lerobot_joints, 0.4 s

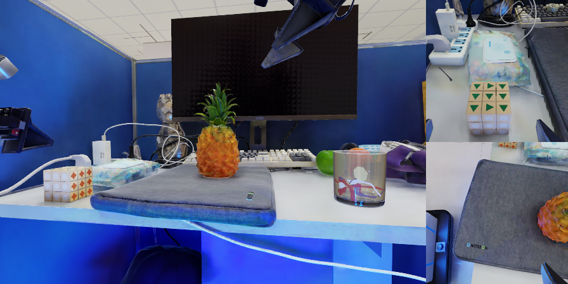R joints 15 99 101 -75 -40 -67, 331 -105 249, 3 68 -73, 100 -5 -1, 87. L joints 9 69 7 47 21 6, 322 293 114, 94 -21 -26, -22 -98 1, 78. Camera -40 -9 123, 100 1 -4, 1 -100 -1
{"right_j1.pos": 15.0, "right_j2.pos": 98.7, "right_j3.pos": 101.0, "right_j4.pos": -75.2, "right_j5.pos": -40.1, "right_j6.pos": -67.0, "right_grip.pos": 99, "left_j1.pos": 8.8, "left_j2.pos": 68.8, "left_j3.pos": 7.0, "left_j4.pos": 47.3, "left_j5.pos": 21.3, "left_j6.pos": 6.0, "left_grip.pos": 89}

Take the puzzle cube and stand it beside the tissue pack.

{"done": true}
